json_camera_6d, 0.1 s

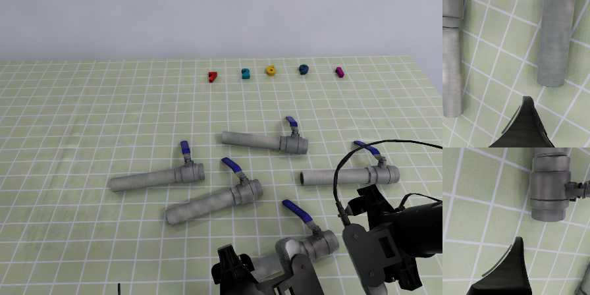R 224 148 471, -19 32 93, -31 -92 25, 69. L 28 211 427, -3 20 98, 34 92 -18, 54. Camera 551, -2 -62 -78
{"right": {"position": [0.224, 0.148, 0.471], "rotation": [-0.933, 0.240, -0.268, -0.308, -0.918, 0.251], "gripper": 0.069}, "left": {"position": [0.028, 0.211, 0.427], "rotation": [0.940, -0.328, 0.094, 0.340, 0.923, -0.181], "gripper": 0.054}}

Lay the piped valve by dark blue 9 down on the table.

{"right": {"position": [0.260, 0.129, 0.434], "rotation": [-0.931, 0.276, -0.238, -0.349, -0.864, 0.363], "gripper": 0.070}, "left": {"position": [-0.013, 0.192, 0.396], "rotation": [0.939, -0.308, 0.155, 0.342, 0.887, -0.311], "gripper": 0.054}}
